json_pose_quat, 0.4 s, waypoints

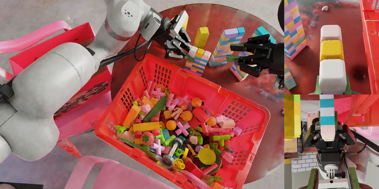R 492 -301 276, 33 84 -43, -93 37 0, 39. L 541 -193 174, -33 -81 -49, -93 38 1, 24. Camera 102 -74 878, 37 6 -93, 6 -100 -4
{"right": {"position": [0.492, -0.301, 0.276], "rotation": [0.442, -0.476, 0.699, 0.299], "gripper": 0.039}, "left": {"position": [0.541, -0.193, 0.174], "rotation": [0.421, 0.485, -0.715, 0.278], "gripper": 0.024}}

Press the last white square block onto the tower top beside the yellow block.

{"right": {"position": [0.491, -0.302, 0.276], "gripper": 0.038}, "left": {"position": [0.541, -0.193, 0.170], "rotation": [0.416, 0.486, -0.715, 0.281], "gripper": 0.047}}
